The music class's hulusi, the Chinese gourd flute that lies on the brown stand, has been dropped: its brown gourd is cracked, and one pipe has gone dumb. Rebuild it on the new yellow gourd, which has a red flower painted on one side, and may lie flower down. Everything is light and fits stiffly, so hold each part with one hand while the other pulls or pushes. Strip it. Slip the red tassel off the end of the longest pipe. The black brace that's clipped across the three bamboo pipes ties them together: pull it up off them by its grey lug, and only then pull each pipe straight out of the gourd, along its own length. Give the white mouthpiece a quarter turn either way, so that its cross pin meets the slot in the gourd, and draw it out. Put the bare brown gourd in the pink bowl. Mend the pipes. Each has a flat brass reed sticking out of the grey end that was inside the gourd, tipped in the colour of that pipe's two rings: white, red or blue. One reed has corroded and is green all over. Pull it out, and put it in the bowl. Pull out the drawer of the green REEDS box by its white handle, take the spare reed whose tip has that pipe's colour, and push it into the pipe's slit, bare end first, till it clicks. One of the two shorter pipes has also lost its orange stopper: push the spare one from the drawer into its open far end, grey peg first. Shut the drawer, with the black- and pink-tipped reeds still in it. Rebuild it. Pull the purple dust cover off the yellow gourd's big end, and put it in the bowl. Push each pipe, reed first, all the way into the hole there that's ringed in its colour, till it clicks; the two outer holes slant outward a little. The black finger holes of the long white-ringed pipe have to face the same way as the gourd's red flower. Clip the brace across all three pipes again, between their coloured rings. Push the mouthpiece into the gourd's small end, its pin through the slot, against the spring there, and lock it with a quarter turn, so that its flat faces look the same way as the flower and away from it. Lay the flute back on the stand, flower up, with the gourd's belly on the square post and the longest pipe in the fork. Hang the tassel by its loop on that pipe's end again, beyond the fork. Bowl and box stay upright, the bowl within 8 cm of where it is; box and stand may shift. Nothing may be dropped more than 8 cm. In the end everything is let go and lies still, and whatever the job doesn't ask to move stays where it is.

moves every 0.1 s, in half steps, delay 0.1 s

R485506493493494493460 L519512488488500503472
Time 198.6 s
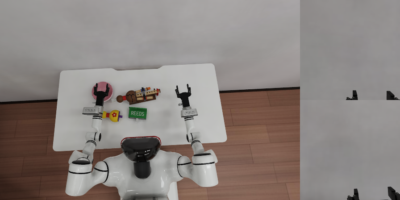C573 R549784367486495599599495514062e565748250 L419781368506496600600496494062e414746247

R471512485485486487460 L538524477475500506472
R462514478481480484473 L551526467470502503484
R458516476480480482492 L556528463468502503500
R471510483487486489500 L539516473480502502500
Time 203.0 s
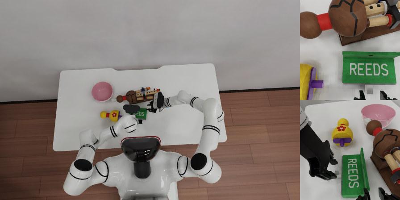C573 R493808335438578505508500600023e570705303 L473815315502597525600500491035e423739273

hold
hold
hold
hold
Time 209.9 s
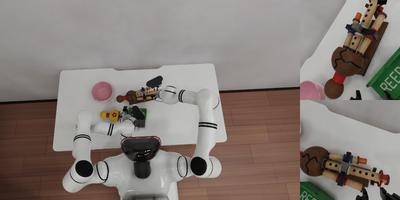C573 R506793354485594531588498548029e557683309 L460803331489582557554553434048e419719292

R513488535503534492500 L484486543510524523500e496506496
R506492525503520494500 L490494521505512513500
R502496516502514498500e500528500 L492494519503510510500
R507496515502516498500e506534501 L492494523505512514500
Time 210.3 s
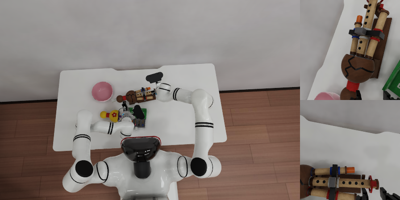C573 R509791360496594534595494530029e552684310 L457800338487577563536563431048e418718292

R505498514502514498500 L490494523505512514500e495512491
R501498512502510498500 L495496516503510510500e491518485
R499498506 L493498509501504506500
R498498504e510522499 L495496512503506506500
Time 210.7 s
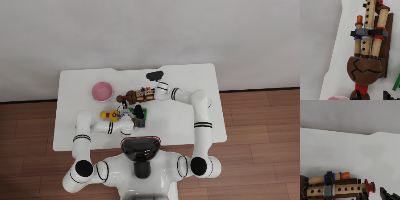C573 R510791362500594535597492521029e552688310 L455799342485573566525568431048e418719291

Re514526497 L497496514503508508500
L495498512503508510500e495512489
L495496512503506508500e491518487
L498502502
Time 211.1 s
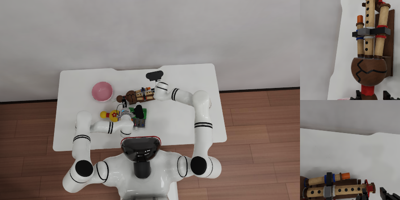C573 R510791362500593536597492521029e553691310 L454797345484571569516571431048e418719291

hold
hold
hold
hold
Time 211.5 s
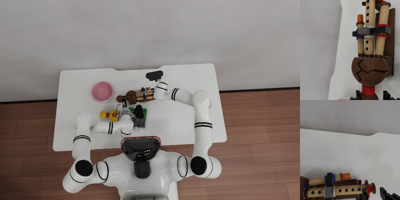C573 R509791363500593536597492521029e553692310 L454797346484570569516571431048e417721290

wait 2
R502520502 L497512510498502500500
R504538504500502502500 L494522520
R502530502 L493516515
R501522506 L493514513e491516485
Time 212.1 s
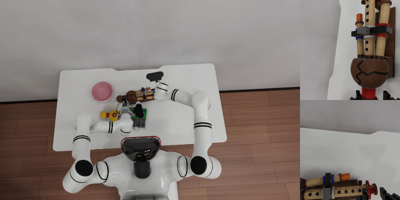C573 R510795363500593536598493520029e553695309 L454800348484571569515570431048e417721290

R499524510 L497516514e492520483
R501526508e497532494 L497518512
R501518506e501528494 L499512510
R500510500 L499510508
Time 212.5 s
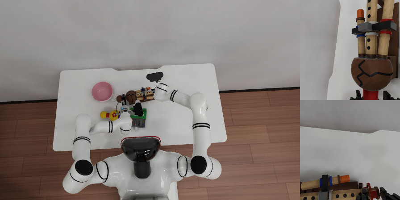C573 R510800365500593536598492520029e552699309 L453803350484571569515571431048e417724288

L501510508
L501512510e497512488
L499512510e495514487
L497512508
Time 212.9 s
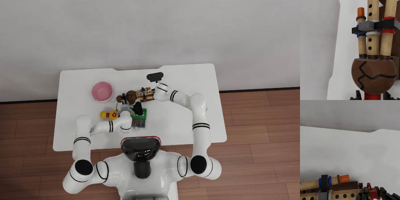C573 R510801365500593536598493520029e552700308 L452805353484571569515571431048e417725287

L499506506
R500500500500500500471 L502502502
R500500500500500500471 L504502500
R500500500500500500484 L504502500
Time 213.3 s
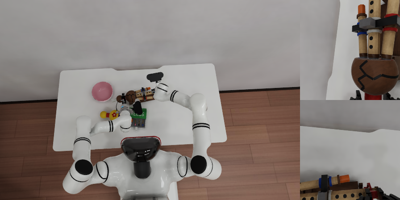C573 R510801365500593536598493520014e552700308 L452806353484571569515570431048e417726286

R500500500500500500490
R500500500500500500490
R500500500500500500490
L502500500500502500460
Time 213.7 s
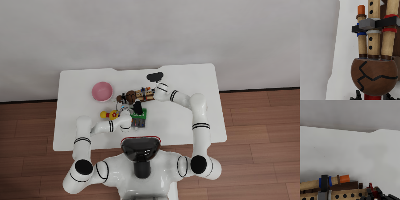C573 R510801365500593536598493520011e552700308 L452806353484571569515570431048e417726286

L500500500500502500460
L498500500500502500464
L498500500500500500470
L498500500500500500471
